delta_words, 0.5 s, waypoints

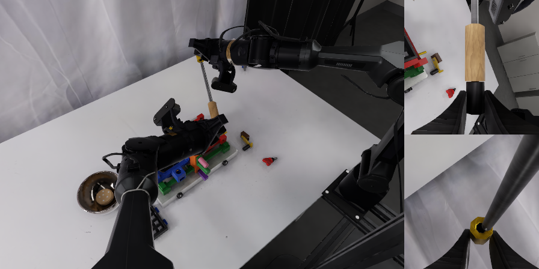R -1 424 606, -57 46 68, -79 -53 -30, 20. L 32 468 370, 62 46 64, 61 -79 -2, 18. Camera 697, 0 79 61, 100 0 0

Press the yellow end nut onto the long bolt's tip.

R up 3 away 1 tipnear 5 close 13 L right 0 close 15
